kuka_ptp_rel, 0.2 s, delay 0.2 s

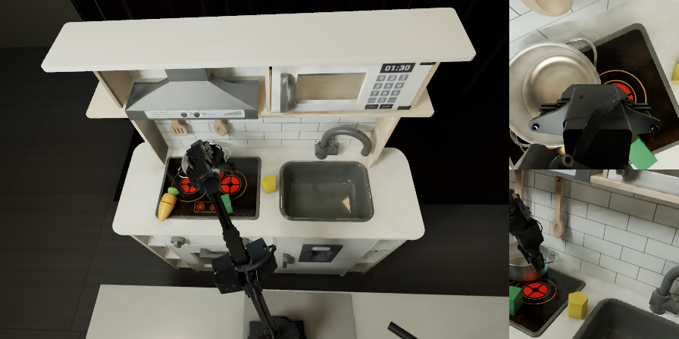R joints 23 23 -21 -16 74 53, 408 133 117, 33 -14 -93, -46 -89 -3, 28. Camera 0 -1 797, 50 5 -86, -1 -100 -7

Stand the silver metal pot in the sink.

PTP_REL {A1 -0.03, A2 -0.09, A3 0.36, A4 -0.01, A5 -0.25, A6 0.06}
GRIP(27.6)
